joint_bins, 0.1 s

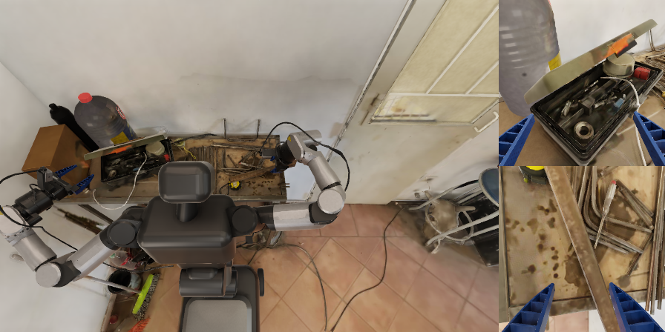R joints 63 -103 -83 -110 55 -78 18, 323 -335 127, 20 34 -92, 98 -4 20, 56. L joints 42 57 75 -89 -39 -81 -26, 245 516 215, 85 -46 -24, -47 -88 0, 102. Camera -267 -208 1029, 55 -1 -84, -2 -100 0

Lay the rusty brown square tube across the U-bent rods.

129 114 129 132 132 126 122 113 128 128 128 128 128 128 128 255
